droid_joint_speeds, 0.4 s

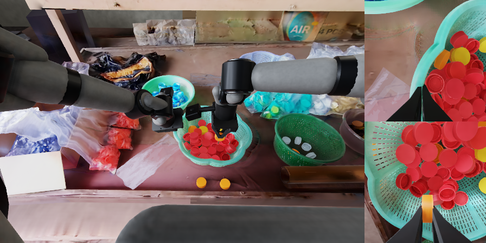R joints -69 33 -77 -113 15 73 -50, 429 -56 127, 0 -3 -100, 100 -7 0, 10. L joints -76 38 -101 -92 123 5 18, 501 87 86, 46 -31 -83, -11 -95 30, 1. Torso joints 612. Base. Camera 62 59 564, 69 1 -72, 2 -100 0

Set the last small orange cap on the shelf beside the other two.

[-0.18, 0.08, -0.35, -0.41, -0.01, -0.11, 0.22, 0.94, 0.00, 0.00, 0.00, 0.00, 0.00, 0.00, 0.00, 1.00, 0.000, 0.000, 0.000, 0.000]
